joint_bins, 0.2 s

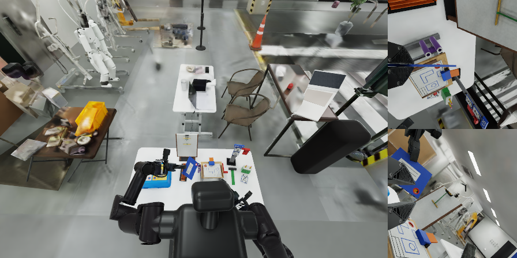R joints 27 -27 17 -89 -62 -22 46, 333 -157 253, 78 61 11, 52 -54 -66, 27. L joints -13 42 -9 -108 85 69 3, 426 123 301, 31 -71 -63, -39 -70 60, 4. Camera -81 67 1420, 62 -1 -79, 1 -100 2

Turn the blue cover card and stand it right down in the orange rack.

125 120 133 124 115 149 140 65 133 136 129 131 118 121 82 0
